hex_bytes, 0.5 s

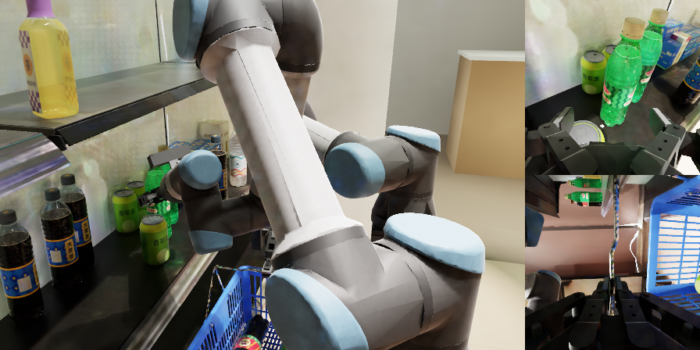R 13 563 895, -25 11 -96, 3 99 11, 6. L -240 415 992, -44 50 74, 82 -11 56, 85. Camera 584, 0 34 94, 100 0 0

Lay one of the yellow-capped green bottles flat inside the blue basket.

800800800800800800FFF83083885C7BE8278B0000
